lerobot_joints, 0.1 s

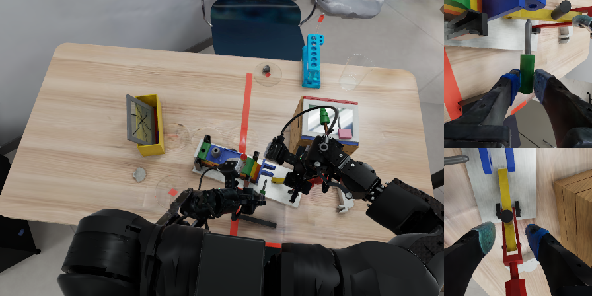R joints 40 44 -69 95 43 20 -69, 258 -128 101, 10 7 -99, 95 -31 7, 31. L joints 10 -13 30 95 -52 5 42, 192 -45 82, 30 -70 -65, -15 -70 69, 13. Camera -6 22 863, 38 5 -92, 13 -99 0
{"right_j1.pos": 40.3, "right_j2.pos": 44.4, "right_j3.pos": -68.5, "right_j4.pos": 94.9, "right_j5.pos": 43.1, "right_j6.pos": 20.4, "right_j7.pos": -69.4, "right_grip.pos": 34, "left_j1.pos": 10.4, "left_j2.pos": -12.6, "left_j3.pos": 30.3, "left_j4.pos": 94.7, "left_j5.pos": -51.6, "left_j6.pos": 4.6, "left_j7.pos": 42.3, "left_grip.pos": 14}

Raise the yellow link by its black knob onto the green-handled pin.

{"right_j1.pos": 39.7, "right_j2.pos": 43.0, "right_j3.pos": -69.5, "right_j4.pos": 92.5, "right_j5.pos": 41.9, "right_j6.pos": 21.2, "right_j7.pos": -68.2, "right_grip.pos": 35, "left_j1.pos": 10.4, "left_j2.pos": -12.5, "left_j3.pos": 30.3, "left_j4.pos": 94.7, "left_j5.pos": -51.6, "left_j6.pos": 4.6, "left_j7.pos": 42.3, "left_grip.pos": 0}
